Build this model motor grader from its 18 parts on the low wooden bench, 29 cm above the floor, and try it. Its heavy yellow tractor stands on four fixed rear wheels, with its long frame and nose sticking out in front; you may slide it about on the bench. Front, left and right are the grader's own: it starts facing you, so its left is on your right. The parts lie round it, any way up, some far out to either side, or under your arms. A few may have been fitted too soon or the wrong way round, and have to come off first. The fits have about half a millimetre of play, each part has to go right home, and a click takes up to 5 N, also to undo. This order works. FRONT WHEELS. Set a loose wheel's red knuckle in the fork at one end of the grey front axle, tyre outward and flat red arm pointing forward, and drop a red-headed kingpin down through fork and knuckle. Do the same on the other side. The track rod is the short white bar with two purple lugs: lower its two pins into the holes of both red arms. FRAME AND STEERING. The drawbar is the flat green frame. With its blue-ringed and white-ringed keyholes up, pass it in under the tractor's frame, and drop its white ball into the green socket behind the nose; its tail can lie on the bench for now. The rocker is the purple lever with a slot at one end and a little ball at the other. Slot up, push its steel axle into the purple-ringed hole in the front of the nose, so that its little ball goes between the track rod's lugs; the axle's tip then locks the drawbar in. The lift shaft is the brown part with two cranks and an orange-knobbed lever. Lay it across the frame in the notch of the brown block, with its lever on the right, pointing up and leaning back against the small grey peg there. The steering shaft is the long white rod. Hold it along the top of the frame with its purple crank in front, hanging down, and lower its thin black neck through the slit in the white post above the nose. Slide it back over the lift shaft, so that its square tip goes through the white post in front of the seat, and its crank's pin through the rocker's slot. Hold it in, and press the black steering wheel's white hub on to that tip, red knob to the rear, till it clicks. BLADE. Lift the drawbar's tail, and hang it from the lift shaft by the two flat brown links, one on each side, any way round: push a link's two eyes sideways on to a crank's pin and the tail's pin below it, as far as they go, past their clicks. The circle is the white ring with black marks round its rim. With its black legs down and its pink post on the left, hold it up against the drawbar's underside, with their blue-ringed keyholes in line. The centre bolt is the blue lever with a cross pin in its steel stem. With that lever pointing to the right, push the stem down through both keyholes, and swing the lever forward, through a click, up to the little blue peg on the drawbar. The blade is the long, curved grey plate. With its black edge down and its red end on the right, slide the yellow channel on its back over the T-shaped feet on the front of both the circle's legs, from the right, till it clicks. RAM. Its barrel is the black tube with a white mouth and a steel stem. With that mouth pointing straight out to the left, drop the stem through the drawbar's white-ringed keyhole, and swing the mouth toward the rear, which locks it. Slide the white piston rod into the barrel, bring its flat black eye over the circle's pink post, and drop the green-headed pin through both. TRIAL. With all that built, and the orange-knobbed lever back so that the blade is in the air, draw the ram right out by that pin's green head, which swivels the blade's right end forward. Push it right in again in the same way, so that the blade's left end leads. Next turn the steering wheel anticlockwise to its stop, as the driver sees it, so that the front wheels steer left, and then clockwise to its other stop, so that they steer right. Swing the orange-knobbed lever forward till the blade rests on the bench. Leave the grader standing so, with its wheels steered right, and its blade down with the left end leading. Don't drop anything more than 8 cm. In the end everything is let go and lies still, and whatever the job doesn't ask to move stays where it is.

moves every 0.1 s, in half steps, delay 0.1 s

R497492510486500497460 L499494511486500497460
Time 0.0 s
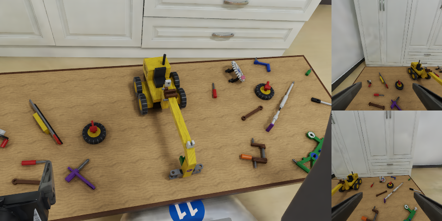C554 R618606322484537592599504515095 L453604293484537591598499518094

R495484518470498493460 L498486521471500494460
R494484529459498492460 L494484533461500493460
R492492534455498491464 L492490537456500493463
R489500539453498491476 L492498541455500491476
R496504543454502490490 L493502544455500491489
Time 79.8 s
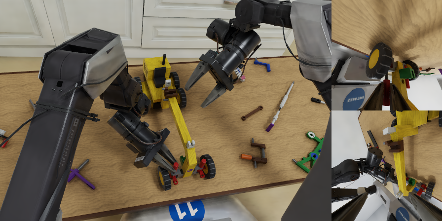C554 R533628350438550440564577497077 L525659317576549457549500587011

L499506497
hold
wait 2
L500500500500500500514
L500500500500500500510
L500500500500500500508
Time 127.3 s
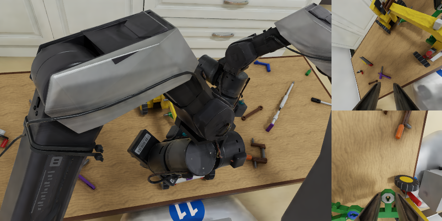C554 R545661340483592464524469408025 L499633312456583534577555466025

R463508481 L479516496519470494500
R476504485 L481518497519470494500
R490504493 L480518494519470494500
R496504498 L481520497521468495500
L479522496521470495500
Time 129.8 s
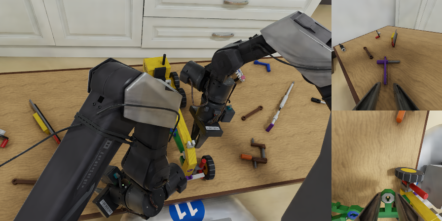C554 R539663337483592464525469408025 L477668309439569539559507580025

L487514498503496499500
L492510498
L495506497
L497504496
L499502497
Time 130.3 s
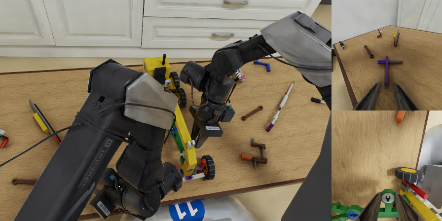C554 R539663337483592464525469408025 L475670309438569538557505582025

L499502497
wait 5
R503506499
R503510499
R503510499
R504512500
R504516502
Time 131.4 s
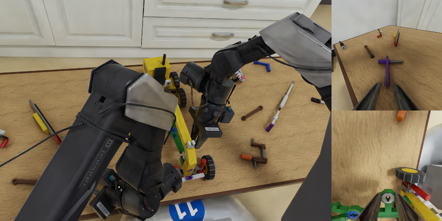C554 R538664337483592464525469408025 L475670309438569538557506582025

R504512502
R503514499
R501516498
R502514501
R502508501
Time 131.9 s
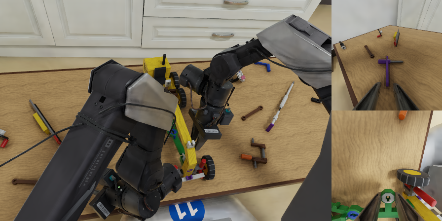C554 R539666337483592464524469408025 L475670309438569538557506582025

hold
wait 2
R500502500501500503514
R500502500501500503510
R500500500500500500508
hold
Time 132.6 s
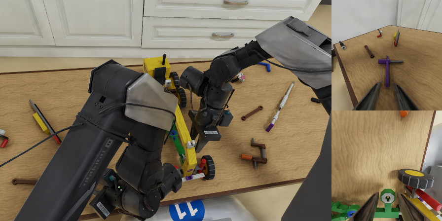C554 R539667337483592464525469408035 L475670309438569538557506582025

hold
hold
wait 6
L494510504
L487518507
L481520506
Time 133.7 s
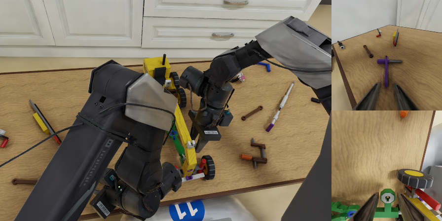C554 R539667337483592464525469408035 L475671310439569539558506581025

L480516503497498501500
L487510503
L489508503
L491510504
L487512504
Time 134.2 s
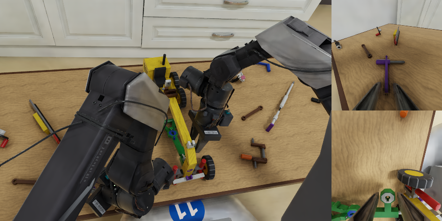C554 R539667337483592464525469408035 L472674311439569539558506581025

L487512504
L488508501
L494504499
L496502498499500502475
L498502499500500500475
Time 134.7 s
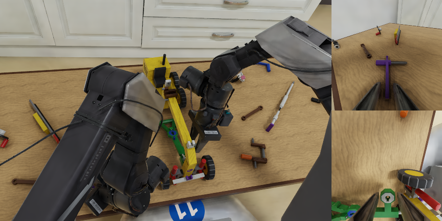C554 R539667337483592464525469408035 L470675312438569538558507581019

L500502500500500500487
L499500502500498500495
L499500502500498500495
L499500502500500500495
hold
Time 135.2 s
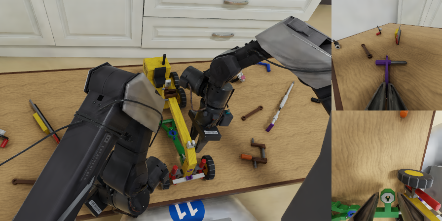C554 R539667337483592464525469408035 L470676311438569538558507581005

hold
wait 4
R503482508 L512470504503498495495
R503464515501500503500 L520438508505496489495
R510462521505490503500 L535420516510494480495
R517468520508482502500 L546418519512492472495
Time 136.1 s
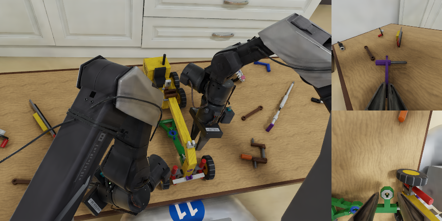C554 R539664338483592464527469409035 L471670311439571536556506583005

R519476516506482501500 L546424515512494472495
R522490509506474501500 L548426511514490469495
R526500507508466502500 L552428504512486463495
R529508501506462501491 L553438502511486461495
R530512499504462500491 L554448501510486458495
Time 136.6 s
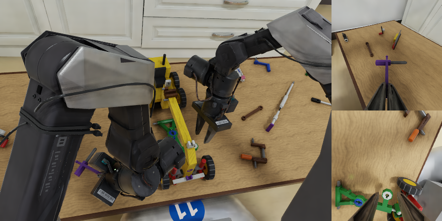C554 R544660341490594468549477416033 L481655311454582535545487588005

R530514499504464497495 L553460498509486460495
R530514499504464497500 L553466498507486461495
R528514499503462499500 L555472497504486462495
R528512499501462498500 L555474497504486462495
R528510499501462498500 L557476493504488462495
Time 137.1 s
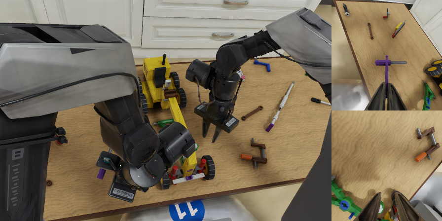C554 R550663342500596471575481437026 L493648310478592534525472593006

R528510499501462498500 L556478493502488461495
R528510499499462497500 L558478492500488462495
R527508500499462497500 L556478491499488463495
R527508500498462499500 L560476493498488461495
R527508500496462498500 L561476491498490461495
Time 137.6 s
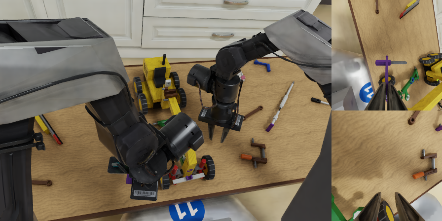C554 R556665342510596474593481467026 L507644309505595532503468595006

R529508501497464496500 L559478490495490461495
R529506501497464496500 L560478488493490461495
R528506499495462497500 L559482485492492462495
R527506500495462497500 L558486483491494464495
R527506500493462496500 L557494482489494465495
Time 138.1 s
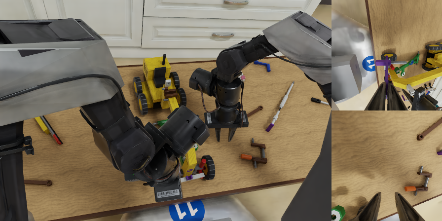C554 R562666343520595478598480501026 L522639307535589528484476596006

R528506499493462496500 L557500482487494464495
R528504499493464496500 L551520479487496464495
R527504500491464495500 L546538476486496466495
R526502502491462495500 L529558483485498472495
R526504502491462495500 L516566490483500476495
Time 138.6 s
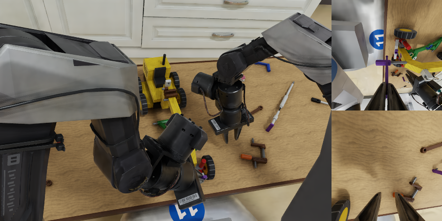C554 R568666344529594481591479536026 L536639303563574522474493596006

R524502501491464495500 L501554503489498490495
R525502499489464495500 L491540509
R525502499488464494500 L495516509
R527502500488464494500 L500506504
R527502500488464494500
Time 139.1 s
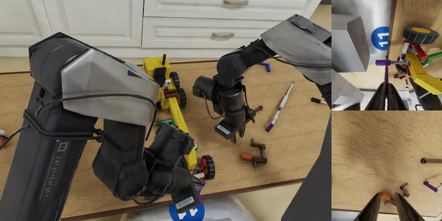C554 R573666345538591486572480566026 L537648303568571518473501596006

R525502499487464495500
R525500499485464494500
R524500501486466493500
R524500501486466493500
R524500501484466492500
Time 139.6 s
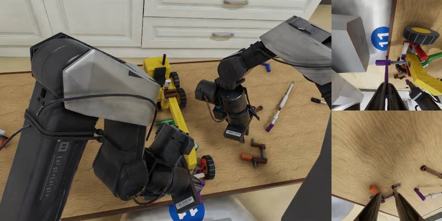C554 R578666346546588490546486588026 L537648303568571518473501596006

R524502501484466492500
R526504502483466494500
R523510498487476495500
R521512498493486496500
R519512498495490497500
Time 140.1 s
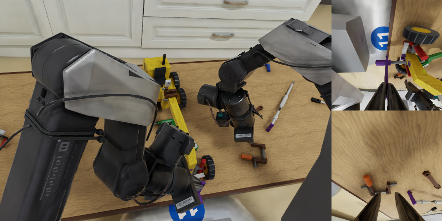C554 R583667347553585493520496598026 L537648304568571518473501596006

R517512497495492497500
R516512499495492497500
R517512497493492496500
R514510498496494495500
R510506498
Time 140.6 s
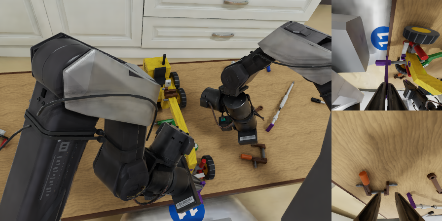C554 R586669347555583494512499599026 L537648304568571518473501596006

R506504496
R504502497
R504502497
hold
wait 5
L501496503
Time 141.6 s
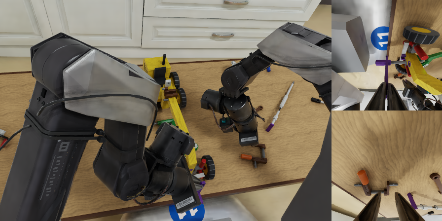C554 R587670346556583494511500599026 L537648304568571518473501596006

L503496504502502501495
L504496502
hold
hold
hold
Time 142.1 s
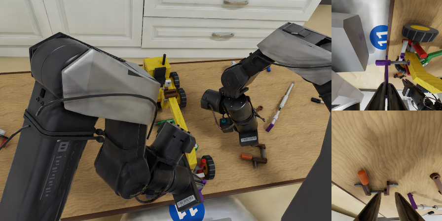C554 R587670346556583494511500599026 L537648304568571518474500597006

L498498504
L497498510
L496498512
L496500512
L495500511
L494500512
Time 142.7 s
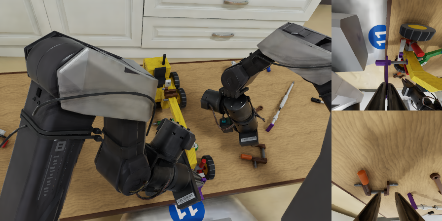C554 R587670346556583494511500599026 L537647305568571518475500597006

L494500517
L494500521
L493500526
L492500529
L493500530502494501495
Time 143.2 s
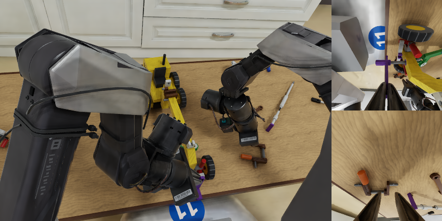C554 R587670346556583494511500599026 L537647306569571515477502597006

L493502532504494502495
L492502538505492503495
L492502520
L496502512
L497500505
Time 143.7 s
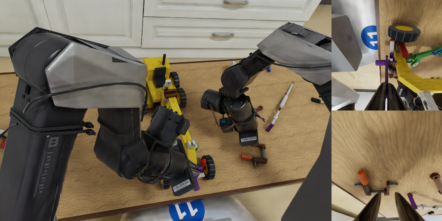C554 R587670346556583494511500599026 L536647312567572518474500597005

hold
hold
L499500506499500502495
L500500509500498504495
L499500515
L497500514
